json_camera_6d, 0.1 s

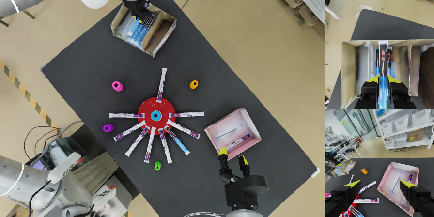R 243 164 636, 9 -73 68, 83 43 35, 85. L -101 -385 780, 0 5 100, 86 51 -3, 16. Camera 845, 0 -5 -100
{"right": {"position": [0.243, 0.164, 0.636], "rotation": [0.548, -0.534, -0.644, 0.832, 0.430, 0.351], "gripper": 0.085}, "left": {"position": [-0.101, -0.385, 0.780], "rotation": [0.513, -0.857, 0.038, 0.858, 0.513, -0.026], "gripper": 0.016}}

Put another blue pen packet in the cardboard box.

{"right": {"position": [0.243, 0.164, 0.636], "rotation": [0.548, -0.534, -0.644, 0.832, 0.430, 0.351], "gripper": 0.085}, "left": {"position": [-0.102, -0.382, 0.809], "rotation": [0.515, -0.856, 0.045, 0.857, 0.515, -0.024], "gripper": 0.000}}
